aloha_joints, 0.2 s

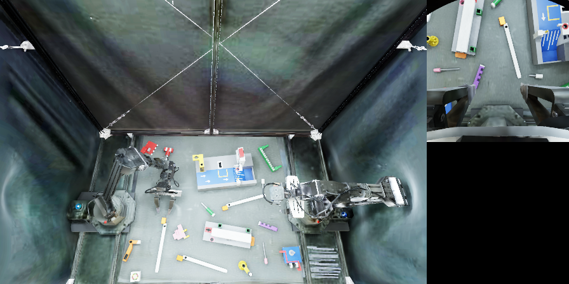R joints 0 -44 32 -1 83 1, -1 -271 254, 2 29 -96, 100 0 2, 62. L joints 39 35 33 137 -90 -17, 1 230 19, -95 10 -28, -10 -99 0, 39. Camera -204 28 1219, 43 -3 -90, -1 -100 3
[0.678, 0.608, 0.575, 2.389, -1.575, -0.288, 0.63, 0.005, -0.761, 0.563, -0.012, 1.446, 0.017, 1.00]

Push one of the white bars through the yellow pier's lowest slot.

[0.637, 0.606, 0.619, 2.354, -1.540, -0.270, 0.64, 0.005, -0.761, 0.563, -0.012, 1.446, 0.017, 1.00]
